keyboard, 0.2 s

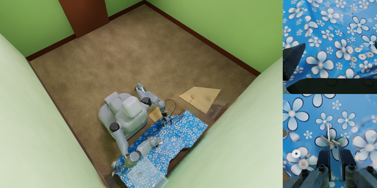R 209 1819 280, 34 94 6, 16 0 -99, 12. L 337 1752 486, 31 59 -75, -91 -4 -41, 101. Camera 1860, 0 88 48, 100 0 0

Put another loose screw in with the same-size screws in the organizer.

R> d3 f1 w4
